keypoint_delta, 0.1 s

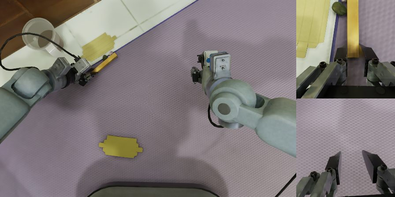R 156 729 155, -5 90 44, 99 0 12, 35. L -249 843 166, 37 88 30, 64 0 -77, 16. Camera 860, -3 100 6, 100 3 0

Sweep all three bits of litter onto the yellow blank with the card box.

R500500500496500500505500500 L479500524495501504500501497
